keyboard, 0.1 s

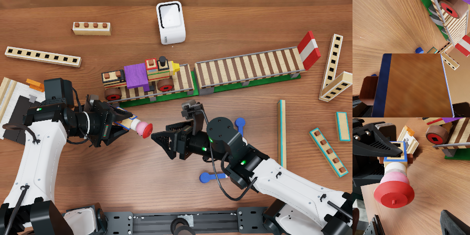R -29 730 197, -90 32 31, 44 74 51, 69. L -125 742 230, 76 61 22, 32 -65 69, 42. Camera 910, 1 95 31, 100 -1 0

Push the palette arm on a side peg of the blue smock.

R> d1 r6 w7 e1 x1 L> x42
